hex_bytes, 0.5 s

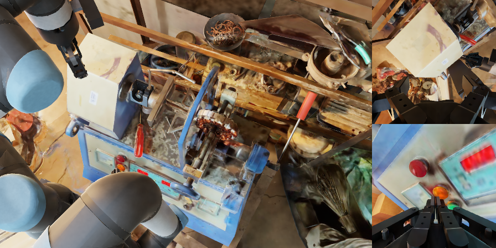R -231 1080 207, -16 49 86, 69 68 -25, 1. L -249 666 386, -4 100 -1, 43 1 -90, 85. Camera 971, -1 94 33, 100 1 0

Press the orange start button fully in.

81F80B8338017F8801FFC800800800800800800003
